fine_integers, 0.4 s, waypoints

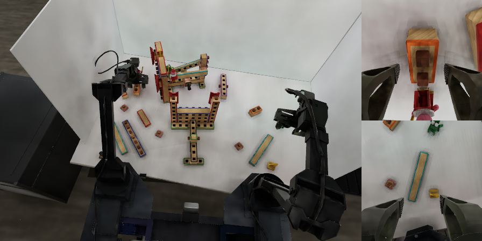R 221 -357 253, 18 -6 -98, -34 -94 -1, 53. L 566 326 24, 26 1 -97, -4 100 0, 61. Camera -197 31 996, 50 3 -87, 7 -100 1
22071,-35721,25348,30559,-5308,2966,5334,56638,32610,2425,-500,28804,137,6087

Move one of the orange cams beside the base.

22096,-35678,25299,30567,-5284,2961,5444,56484,32679,2449,-498,28856,266,5706
